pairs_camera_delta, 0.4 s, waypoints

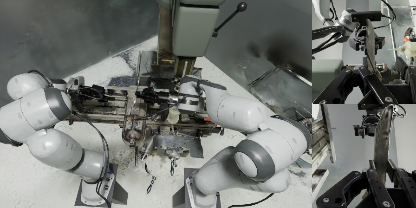R -97 -50 938, -97 -15 16, -4 -58 -81, 25. L -238 -43 940, 99 12 -6, -2 53 85, 50. Camera 1118, 2 -54 -84

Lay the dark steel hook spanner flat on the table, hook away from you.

R: position x=-48 y=-14 z=+8 rotation rx=+3.0 ry=-3.3 rz=+2.3 grip=-24 | L: position x=+42 y=+2 z=-6 rotation rx=+0.3 ry=+1.2 rz=-0.7
